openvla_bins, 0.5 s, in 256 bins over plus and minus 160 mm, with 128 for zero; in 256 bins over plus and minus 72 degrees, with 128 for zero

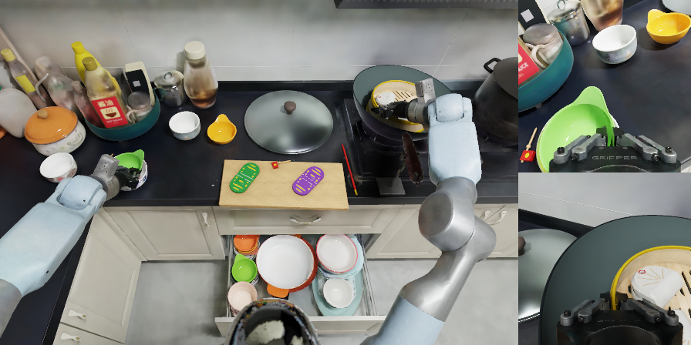R 400 -222 1083, -33 -21 92, 91 -34 24, 9. L -387 -6 1003, 7 -21 98, 89 46 3, 8. Camera 891, 0 -58 -82

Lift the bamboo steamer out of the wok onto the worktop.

128 117 111 135 140 119 0 128 123 121 128 128 128 0
